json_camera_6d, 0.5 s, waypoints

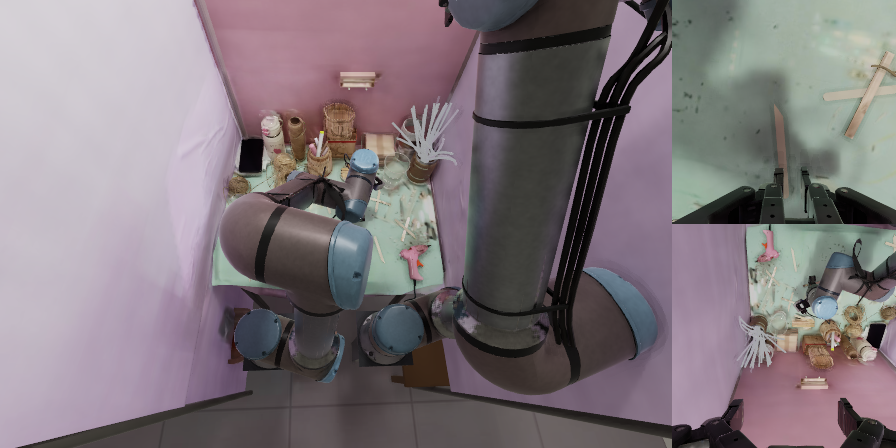R 213 -311 463, -4 -5 100, -100 0 -4, 88. L 70 -33 1089, -2 44 90, -16 -89 43, 18. Camera 999, 2 -44 -90
{"right": {"position": [0.213, -0.311, 0.463], "rotation": [0.000, 0.999, 0.049, -0.999, 0.002, -0.038], "gripper": 0.088}, "left": {"position": [0.070, -0.033, 1.089], "rotation": [-0.987, 0.133, -0.087, -0.158, -0.888, 0.432], "gripper": 0.018}}

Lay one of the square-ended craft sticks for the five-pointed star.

{"right": {"position": [0.213, -0.311, 0.463], "rotation": [0.000, 0.999, 0.049, -0.999, 0.002, -0.038], "gripper": 0.088}, "left": {"position": [0.018, -0.094, 1.090], "rotation": [-0.953, -0.281, 0.116, 0.303, -0.854, 0.423], "gripper": 0.017}}
